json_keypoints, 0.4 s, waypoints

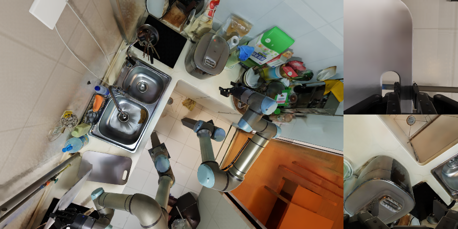R 378 -323 422, 48 1 -87, 1 100 2, 87. L 113 889 408, 76 64 -7, 5 5 100, 22. Camera 462 199 1233, -14 -15 -98, -39 -90 19
{"right": {"points": [320.0, -324.9, 527.0, 377.5, -376.8, 420.8, 379.0, -269.9, 423.2]}, "left": {"points": [21.1, 811.7, 416.7, 113.7, 889.9, 428.6, 111.4, 887.7, 386.9]}}

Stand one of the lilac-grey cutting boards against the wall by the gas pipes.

{"left": {"points": [20.9, 931.5, 405.2, 113.4, 1008.6, 407.1, 112.6, 1007.5, 387.0]}}
